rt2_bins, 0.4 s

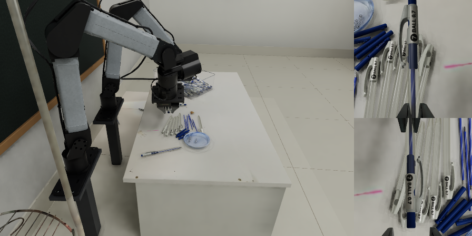R 258 15 102, -1 43 -90, 100 4 0, 24. L 255 112 62, 2 -82 -58, -100 -3 1, 7. Camera 296 -754 519, -1 86 -50, 100 1 1

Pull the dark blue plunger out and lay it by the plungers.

0 128 130 125 128 128 127 195 129 128 128 128 127 128 255
